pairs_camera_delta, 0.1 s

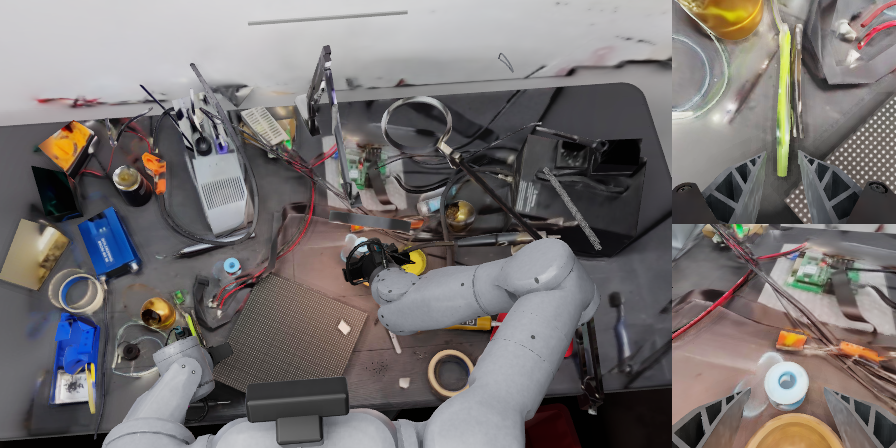R 65 55 1376, -21 -37 91, 95 -28 11, 52. L -273 286 1295, -11 16 98, 90 -40 17, 24. Camera 1335, 0 -39 -92

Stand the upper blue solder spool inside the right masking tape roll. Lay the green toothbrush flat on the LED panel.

R: position x=-2 y=-2 z=+7 rotation rx=+0.0 ry=+0.0 rz=+0.0 grip=-1 | L: position x=-1 y=+0 z=+8 rotation rx=+0.0 ry=-0.2 rz=+0.0 grip=-1
